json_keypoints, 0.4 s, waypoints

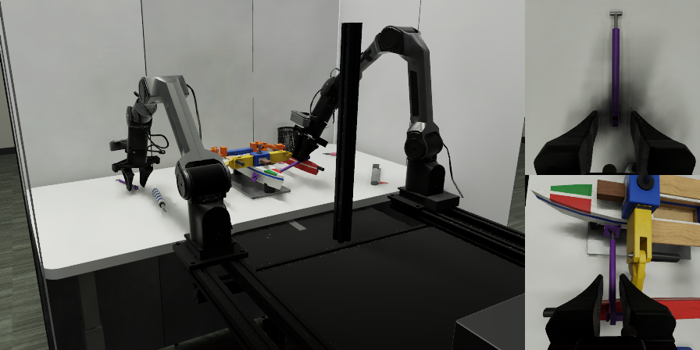R 312 -124 98, 11 49 -87, 99 4 15, 16. L 528 319 20, 24 7 -97, 23 -97 -1, 35. Camera -816 626 453, 84 -46 -29, -49 -87 -1
{"right": {"points": [298.0, -182.7, 201.5, 293.7, -125.1, 94.7, 329.6, -123.5, 100.3]}, "left": {"points": [498.3, 311.5, 136.0, 534.0, 292.5, 19.7, 521.3, 346.4, 20.2]}}

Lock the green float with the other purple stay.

{"right": {"points": [298.0, -182.8, 201.5, 294.2, -125.1, 94.8, 329.3, -123.6, 100.3]}, "left": {"points": [499.8, 311.2, 130.9, 533.5, 309.7, 15.3, 528.9, 329.2, 15.4]}}
